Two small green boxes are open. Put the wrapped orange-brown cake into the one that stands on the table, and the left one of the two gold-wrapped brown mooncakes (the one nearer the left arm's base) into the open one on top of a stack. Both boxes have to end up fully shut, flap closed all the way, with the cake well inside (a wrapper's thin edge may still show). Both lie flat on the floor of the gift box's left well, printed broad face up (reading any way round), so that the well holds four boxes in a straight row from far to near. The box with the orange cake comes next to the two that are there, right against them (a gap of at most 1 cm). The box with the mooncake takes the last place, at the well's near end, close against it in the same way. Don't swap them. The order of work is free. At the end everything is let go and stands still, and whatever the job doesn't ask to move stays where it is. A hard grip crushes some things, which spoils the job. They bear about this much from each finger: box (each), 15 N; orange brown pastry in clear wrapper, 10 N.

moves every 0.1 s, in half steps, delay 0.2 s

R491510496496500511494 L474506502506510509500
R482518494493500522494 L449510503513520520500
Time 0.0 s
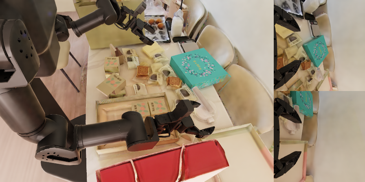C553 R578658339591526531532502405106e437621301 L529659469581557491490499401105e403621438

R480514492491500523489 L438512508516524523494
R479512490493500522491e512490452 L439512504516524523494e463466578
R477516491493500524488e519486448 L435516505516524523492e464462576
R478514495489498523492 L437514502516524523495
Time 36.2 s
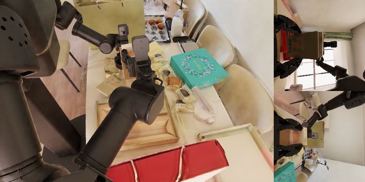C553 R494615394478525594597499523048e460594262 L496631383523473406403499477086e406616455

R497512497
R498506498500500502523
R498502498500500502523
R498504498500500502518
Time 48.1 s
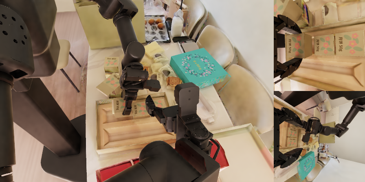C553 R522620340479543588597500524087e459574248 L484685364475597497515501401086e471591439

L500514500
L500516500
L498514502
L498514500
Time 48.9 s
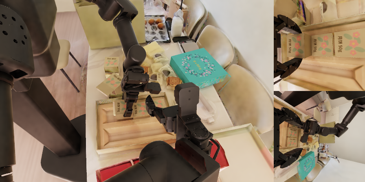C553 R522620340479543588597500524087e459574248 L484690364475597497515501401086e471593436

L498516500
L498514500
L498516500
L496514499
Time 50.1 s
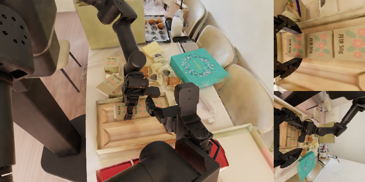C553 R522620340479543588597500524087e459574248 L485697364475597497515501401086e470595432

L498512502e488514494
L498510500e488514494
L497508497
L500508500
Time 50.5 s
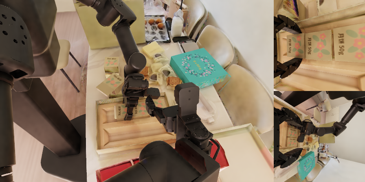C553 R522620340479543588597500524087e459574248 L485700364476597498515502401086e469596431

L500500500
hold
hold
hold
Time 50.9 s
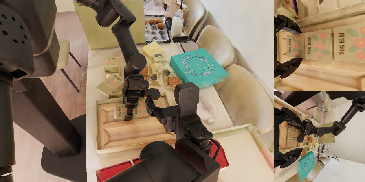C553 R522620340479543588597500524087e459574248 L485700364475597498515501401086e468597430

hold
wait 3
L500500500500500500514
L500500500500500500512
L500500500500500500509
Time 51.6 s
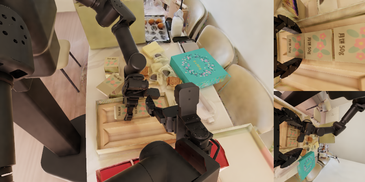C553 R522620340479543588597500524087e459574248 L485700364475597498515501401087e468597431

hold
hold
hold
hold
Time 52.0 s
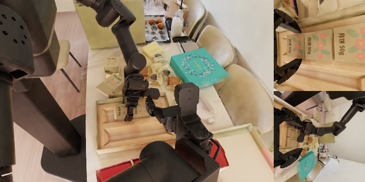C553 R522620340479543588597500524087e459574248 L485700364475597498515501401098e468596431

L508456500
L516412500
L529400500498502498500
L528412506498504498500
L529436518500518498500
L532450525500532498500
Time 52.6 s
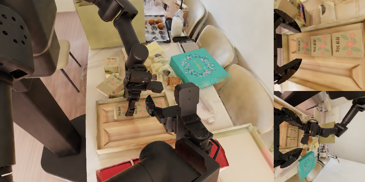C553 R522620340479543588597500524087e459574248 L487685365474597498514502401098e471592436

L536464531500538498495
L537472535502538498495
L533478538502536500492e530456477
L533480536502536500495e527456473
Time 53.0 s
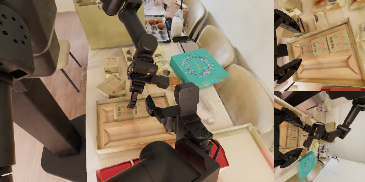C553 R522620340479543588597500524087e459574248 L492676370475597503491501400096e476585437

L535484543502538498494
L533486544502538498500
L530490549502536500495
L526494550502536500500
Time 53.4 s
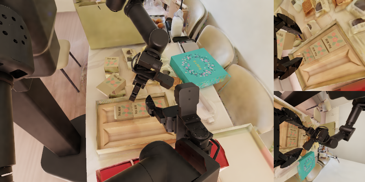C553 R522620340479543588597500524087e459574248 L498672378476597509465500406089e480578432

L523500554502536500500
L521502555500536500500
L517506556500536500500
L513510557498536500500
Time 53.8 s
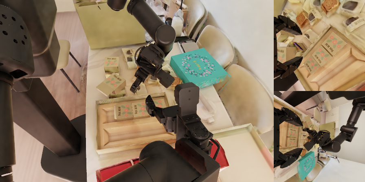C553 R522620340479543588597500524087e459574248 L503672389480597516440501420085e482575429

L506516560498536502500e501488533
L505518558498536502500e505474542
L508508543502524498500
L506510546502524498500
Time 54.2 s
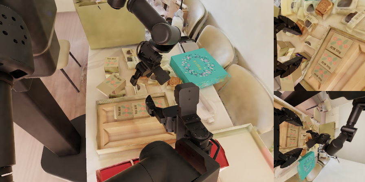C553 R522620340479543588597500524087e459574248 L505675401484597520422499438085e481575433

L508520560500532500500
L504512546502524500500e509460521
L503510549504524499500e508458519
L515514564504534499500
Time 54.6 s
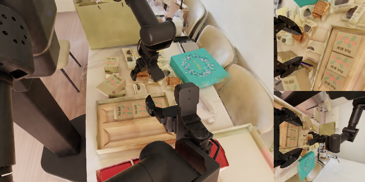C553 R522620340479543588597500524087e459574248 L506679411488597521412499453085e482570440

L506512552504522501500
L502512553502522500500
L508518560500532500500
L502512555504520501500
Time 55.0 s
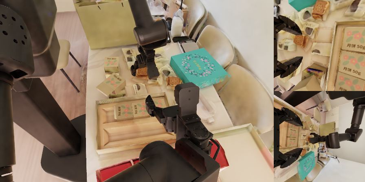C553 R522620340479543588597500524087e459574248 L508682420493597524405500470085e482564444

L502510545502518500500
L508512543500524500500
L502512555502522502500
L501506531502512500500e491502523
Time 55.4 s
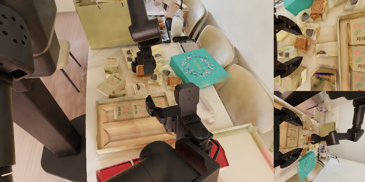C553 R522620340479543588597500524087e459574248 L509685429497597525401500487085e482561449

L502504526502510500500e489506523
L501508520500512500500
L499508523500512502500
L499506523500508502500
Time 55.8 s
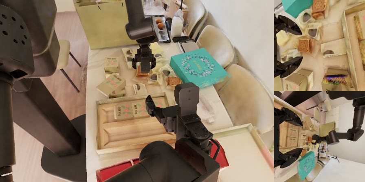C553 R522620340479543588597500524087e459574248 L510686435500597525400501498085e480560454

L503504520502508500500
L503504520502508500500
L502502518500508500500
L503502520500506500500
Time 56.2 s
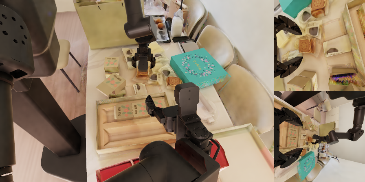C553 R522620340479543588597500524087e459574248 L510688439501597525400500505085e479559456

L501502514
L502500508
L503498503
L503498505
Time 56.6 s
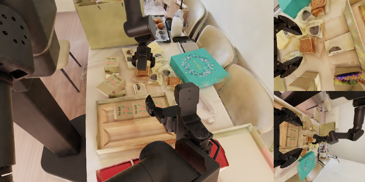C553 R522620340479543588597500524087e459574248 L510689441502597525400500509085e479558457

L503498505
L503498505
hold
hold
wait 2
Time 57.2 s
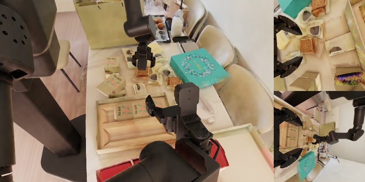C553 R522620340479543588597500524087e459574248 L510688441502597525400500509085e479559457

L498526509
L497548515
L491542512
L493536506
L498534502502502500500
L493534506
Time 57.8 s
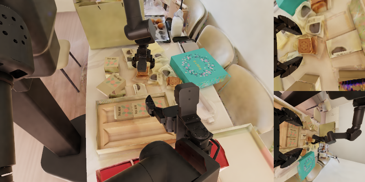C553 R522620340479543588597500524087e459574248 L510695444502597525400500508085e478563456

L494524501e492526502
L498518502e491522504
L496518499
L498518498
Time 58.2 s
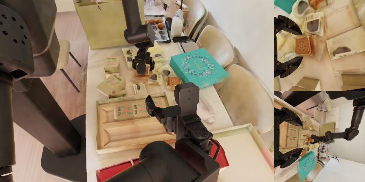C553 R522620340479543588597500524087e459574248 L510700446503596527400500509085e477568455

L498518498
L500516498
L498516498
L498514498
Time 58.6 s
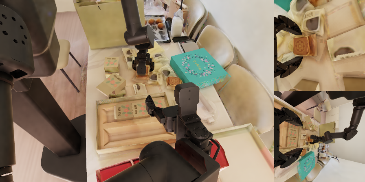C553 R522620340479543588597500524087e459574248 L510703447502596527400500509085e476570455

L497508497500500500494
L497504495500500500494
L497502495498500500488
L497502495498500500488
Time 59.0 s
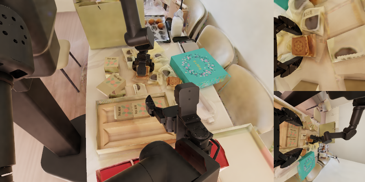C553 R522620340479543588597500524087e459574248 L510705447502596527400500509082e476572455

L499502496500500500488
L499502496500500500488
L499502494500500500488
L499502496498500500489
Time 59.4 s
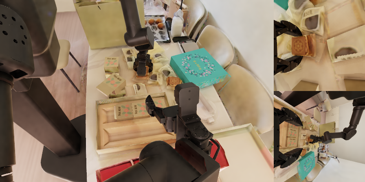C553 R522620340479543588597500524087e459574248 L510705447502596527400500508069e476572455

L497502497498502500491
L497502497498502500494
L497502497500500500494
L497502497500500502504
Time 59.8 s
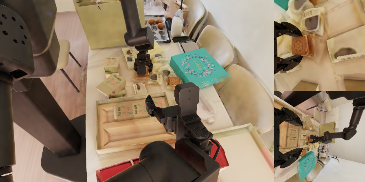C553 R522620340479543588597500524087e459574248 L510705447503596526400500509065e476572455

L497502497
L497504497
L497502497
L498502498
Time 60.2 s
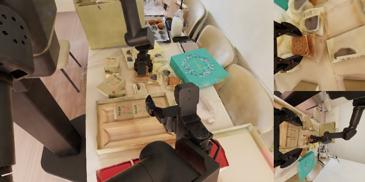C553 R522620340479543588597500524087e459574248 L510705447502596527400500508065e476572455

L498502498e495506505
L498502498
L495502497
L496502499
L496502499
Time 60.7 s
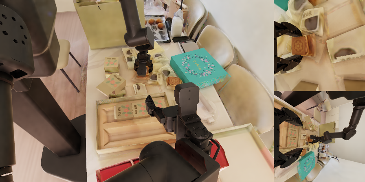C553 R522620340479543588597500524087e459574248 L511705447503596527400500509065e476572455

R494502508 L493474489
R485504516498502498500 L494444481
R480506519 L505426478
R476506520 L508426473493498497500
R478508519496500501500 L503430467487496497500
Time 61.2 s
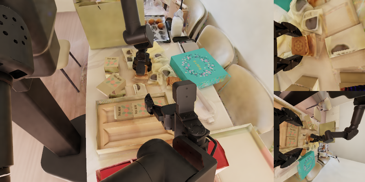C553 R520620342480544588597499523087e459573248 L509697444502596526400499509065e476567458

R477508517 L505432466487496497500
R477506517 L507434459483494498500
R478508519496500501500 L506436455479494499500e477472544
R478508519 L504438456479494497500e471478546
